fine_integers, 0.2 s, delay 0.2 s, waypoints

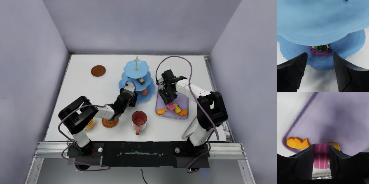R 296 -189 49, 19 10 -98, 53 -85 2, 30. L 335 52 46, 84 -34 -41, -38 -93 0, 60. Camera -165 19 933, 52 -1 -86, 0 -100 2
29596,-18864,4895,-29617,-8586,-3199,2966,33456,5175,4586,24333,-4756,15668,6008

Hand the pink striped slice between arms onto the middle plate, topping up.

28976,-16464,11838,-28595,-372,-3531,0,30238,6664,5880,24428,-4838,15599,5996
